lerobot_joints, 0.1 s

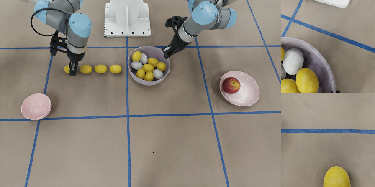R joints 24 -66 106 -110 99 158, 350 -275 33, -1 -36 -93, -100 1 0, 73. L joints -28 -105 -108 -113 -119 81, 313 193 69, -11 -26 -96, -40 89 -19, 6. Camera 851 -3 802, -42 6 -91, 5 100 5
{"right_j1.pos": 24.4, "right_j2.pos": -65.6, "right_j3.pos": 106.4, "right_j4.pos": -109.7, "right_j5.pos": 99.2, "right_j6.pos": 157.8, "right_grip.pos": 83, "left_j1.pos": -28.2, "left_j2.pos": -104.6, "left_j3.pos": -108.4, "left_j4.pos": -113.1, "left_j5.pos": -119.1, "left_j6.pos": 81.4, "left_grip.pos": 7}

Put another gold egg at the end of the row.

{"right_j1.pos": 24.7, "right_j2.pos": -62.1, "right_j3.pos": 109.5, "right_j4.pos": -115.8, "right_j5.pos": 99.4, "right_j6.pos": 159.6, "right_grip.pos": 82, "left_j1.pos": -28.2, "left_j2.pos": -104.6, "left_j3.pos": -108.4, "left_j4.pos": -113.1, "left_j5.pos": -119.1, "left_j6.pos": 81.4, "left_grip.pos": 0}
